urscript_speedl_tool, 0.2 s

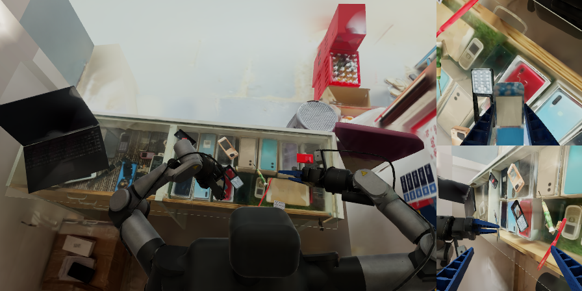R 250 1003 348, -80 51 32, 54 84 3, 100. L -14 1103 353, 41 91 -6, -80 32 -51, 35. Camera 1172, -2 90 43, 100 2 0

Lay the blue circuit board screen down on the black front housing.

speedl(in_tool([0.000, 0.000, 0.000, 0.00, 0.00, 0.00]), a=5) # right
rq_move(0) # right
speedl(in_tool([-0.015, -0.010, 0.052, -0.81, -0.14, -0.25]), a=5) # left
rq_move(195) # left
